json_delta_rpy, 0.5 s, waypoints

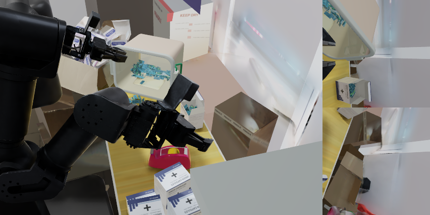R 356 -332 296, 78 20 -59, 26 -97 1, 107. L 290 182 247, 89 -15 -43, -17 -99 0, 24. Camera 55 -836 877, 27 71 -65, 93 -36 0

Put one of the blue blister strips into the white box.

{"left": {"position": {"x": 87.5, "y": -100.7, "z": -152.3}, "rotation": {"roll": 5.2, "pitch": 27.2, "yaw": 1.6}, "grip": 0.21}}
